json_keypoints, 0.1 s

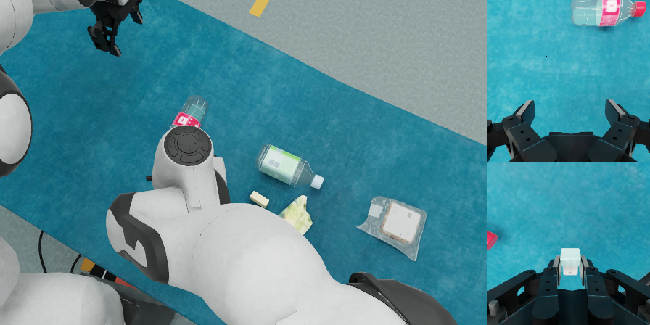R 280 196 93, -10 21 -97, -85 -53 -3, 22. L 555 434 174, 0 -15 -99, -100 2 0, 85. Camera 127 -49 1023, 30 14 -94, 43 -91 0
{"right": {"points": [291.7, 170.7, 210.1, 297.9, 207.2, 94.0, 262.0, 184.8, 92.8]}, "left": {"points": [555.5, 452.0, 292.4, 502.6, 435.4, 173.8, 607.4, 433.5, 173.7]}}

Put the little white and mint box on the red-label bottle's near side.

{"right": {"points": [292.4, 221.8, 195.5, 284.0, 252.4, 79.0, 264.2, 235.6, 78.9]}, "left": {"points": [555.6, 452.0, 292.4, 502.5, 435.4, 173.8, 607.5, 433.4, 173.6]}}
